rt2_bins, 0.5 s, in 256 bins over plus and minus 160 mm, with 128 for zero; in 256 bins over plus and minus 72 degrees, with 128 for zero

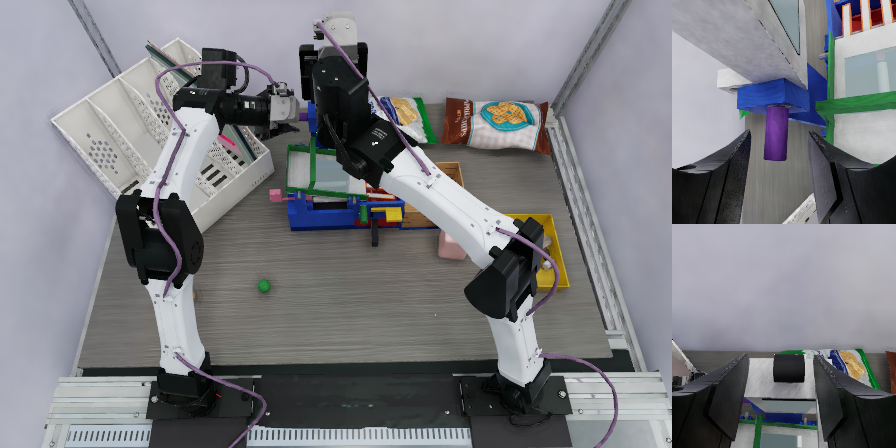R 481 36 417, 100 4 -2, 4 -100 -3, 51. L 516 117 244, 28 -85 -44, -86 -1 -51, 44. Camera -140 21 964, 49 2 -87, -1 -100 -2

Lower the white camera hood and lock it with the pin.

0 125 121 124 126 131 129 102 128 128 128 128 128 128 255
